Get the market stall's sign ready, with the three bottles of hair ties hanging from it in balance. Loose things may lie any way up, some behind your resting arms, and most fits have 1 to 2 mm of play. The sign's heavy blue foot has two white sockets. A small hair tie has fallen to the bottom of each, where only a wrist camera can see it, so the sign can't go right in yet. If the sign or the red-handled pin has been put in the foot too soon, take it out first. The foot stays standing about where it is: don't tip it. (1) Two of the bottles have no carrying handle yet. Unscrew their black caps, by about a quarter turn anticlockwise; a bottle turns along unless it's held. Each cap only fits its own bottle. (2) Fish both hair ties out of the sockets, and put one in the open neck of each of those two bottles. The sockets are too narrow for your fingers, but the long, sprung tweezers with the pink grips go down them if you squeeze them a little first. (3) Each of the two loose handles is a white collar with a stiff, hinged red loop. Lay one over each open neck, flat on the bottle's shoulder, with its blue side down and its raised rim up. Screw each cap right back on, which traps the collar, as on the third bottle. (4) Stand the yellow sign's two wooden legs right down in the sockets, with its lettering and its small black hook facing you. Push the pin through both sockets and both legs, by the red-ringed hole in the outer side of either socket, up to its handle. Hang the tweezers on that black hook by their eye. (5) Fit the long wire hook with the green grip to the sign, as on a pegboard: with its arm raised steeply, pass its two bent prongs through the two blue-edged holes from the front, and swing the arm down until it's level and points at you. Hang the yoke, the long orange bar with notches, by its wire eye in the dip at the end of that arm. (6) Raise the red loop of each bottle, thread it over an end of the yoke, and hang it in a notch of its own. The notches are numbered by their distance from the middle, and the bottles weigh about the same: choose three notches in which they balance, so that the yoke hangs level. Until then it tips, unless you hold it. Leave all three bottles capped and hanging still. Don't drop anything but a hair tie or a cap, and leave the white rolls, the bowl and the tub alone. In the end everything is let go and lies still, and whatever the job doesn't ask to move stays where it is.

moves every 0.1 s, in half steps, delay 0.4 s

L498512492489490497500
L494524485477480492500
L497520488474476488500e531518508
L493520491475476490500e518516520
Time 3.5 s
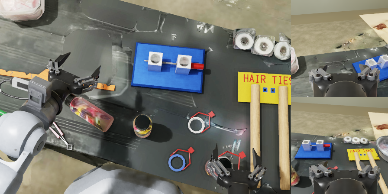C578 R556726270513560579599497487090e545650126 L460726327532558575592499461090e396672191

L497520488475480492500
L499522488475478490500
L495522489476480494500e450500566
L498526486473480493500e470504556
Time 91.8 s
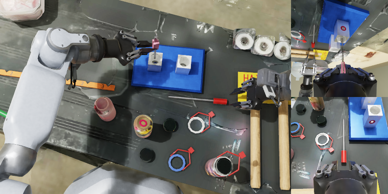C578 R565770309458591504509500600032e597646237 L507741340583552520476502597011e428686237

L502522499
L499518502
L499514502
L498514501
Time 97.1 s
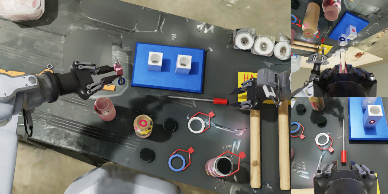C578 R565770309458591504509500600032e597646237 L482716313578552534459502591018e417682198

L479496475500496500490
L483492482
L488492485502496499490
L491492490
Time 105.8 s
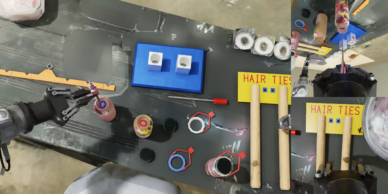C578 R608767288499600500600501498053e612624227 L469713300575552541451502587011e416673180

hold
hold
hold
hold
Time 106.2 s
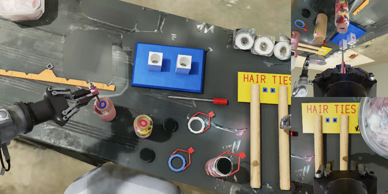C578 R608767287500600499600500495053e612623229 L469713300575552541451502587011e416673180

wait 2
R502524499500500500495
R502542501500500500495
R503546495
R508538498e481512530
R506530498e484504531
R508514498
R506512498
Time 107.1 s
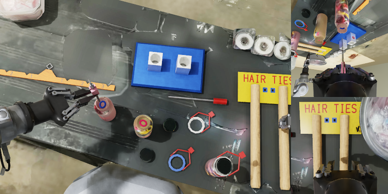C578 R609772288500600499600500495050e610626232 L469713300575552541451502587011e416673180

R502514501
R499516498e487500522
R501516498e488498524
R506514498
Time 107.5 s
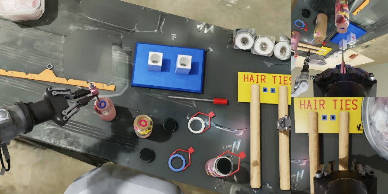C578 R609777288500600499600500495049e607628236 L469713300575552541451502587011e416673180

R506514498
R501510498
R501504498500500500460
R499502498501500502460e496492509
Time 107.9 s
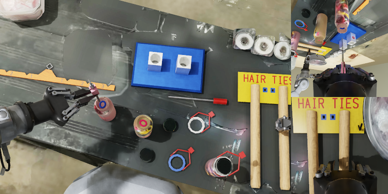C578 R609780288500600499600500495049e605629239 L469713300575552541451502587011e416673180

R499502498500500500463e496492509
R501500498499500498473
R501500498500500500473
R501500498500500500473
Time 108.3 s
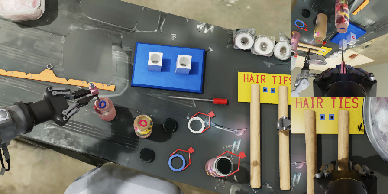C578 R609782288500600499600500495038e604630240 L469713300575552541451502587011e416673180

hold
hold
hold
hold
